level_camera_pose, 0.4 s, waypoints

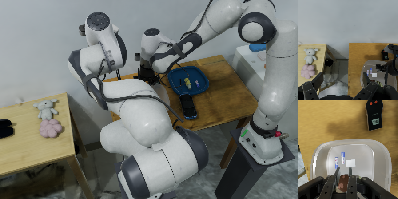R -20 1037 946, -8 100 -3, 99 8 14, 22. L -208 751 844, -15 87 48, 95 -1 31, 87. Camera 1164, 0 77 64, 100 0 0
R495759486492600497599508514022 L448688461485587548595499531087

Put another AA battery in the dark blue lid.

R492762487493600496599508514022 L448688461485587548595499531088
